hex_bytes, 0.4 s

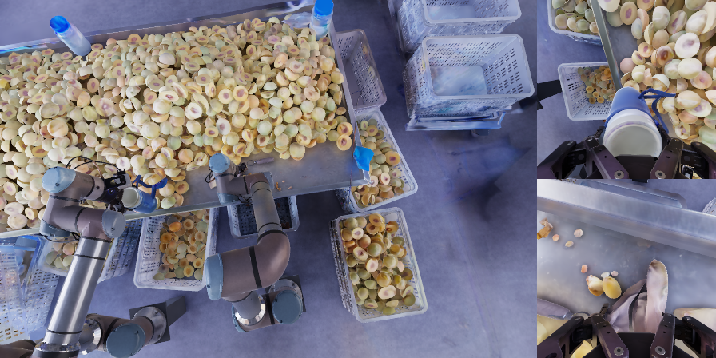R -161 1336 319, 9 99 9, -90 12 -42, 70. L -523 1073 165, 25 97 -3, 11 0 99, 83. Camera 1354, 0 98 22, 100 0 0

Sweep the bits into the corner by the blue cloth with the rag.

8746FE81C812808834349800800800800800800838
